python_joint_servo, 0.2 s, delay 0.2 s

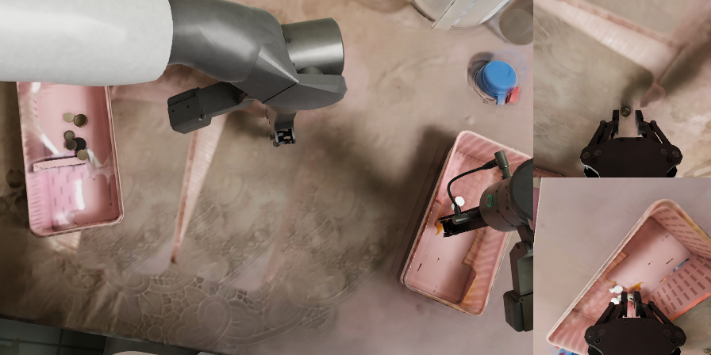R joints 95 68 -120 -118 -52 -55 44, 297 -276 35, 1 0 -100, -43 90 -1, 10. L joints -99 3 126 -80 74 -58 -1, 393 -7 26, 1 0 -100, 94 35 1, 24. Camera 145 25 847, 20 -4 -98, 16 -98 8
right.servo_j([1.654, 1.185, -2.099, -2.058, -0.907, -0.953, 0.767])
right.gripper.move(0.010)
left.servo_j([-1.721, 0.052, 2.196, -1.391, 1.286, -1.015, -0.010])
left.gripper.move(0.024)

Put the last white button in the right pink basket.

right.servo_j([1.635, 1.178, -2.103, -2.049, -0.928, -0.940, 0.754])
right.gripper.move(0.033)
left.servo_j([-1.694, 0.043, 2.209, -1.371, 1.301, -1.001, -0.006])
left.gripper.move(0.022)
